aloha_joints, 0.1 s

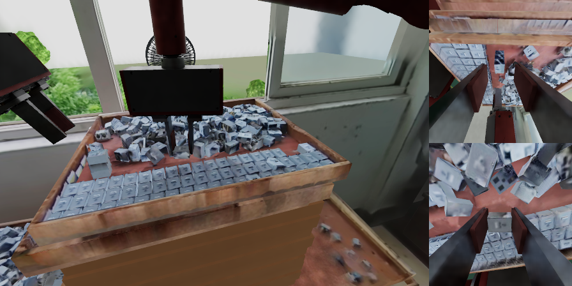R joints 48 110 -16 -45 -35 -101 -103, 437 -21 23, -1 1 -100, -24 -97 0, 28. L joints -49 66 15 -72 34 -90 36, 442 176 84, 1 -41 -91, 100 5 -1, 33. Torso joints 338. Base. Head -14 30. Camera 85 -11 223, 85 -18 -49, -22 -97 -2
[-0.851, 1.149, 0.263, -1.260, 0.597, -1.566, 0.622, 0.36, 0.838, 1.920, -0.285, -0.781, -0.609, -1.763, -1.795, 0.31, 0.338, 0.000, 0.000, 0.000, -0.245, 0.522]

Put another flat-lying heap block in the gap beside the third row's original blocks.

[-0.851, 1.149, 0.263, -1.260, 0.597, -1.566, 0.622, 0.36, 0.847, 1.942, -0.303, -0.725, -0.590, -1.798, -1.678, 0.00, 0.338, 0.000, 0.000, 0.000, -0.244, 0.521]
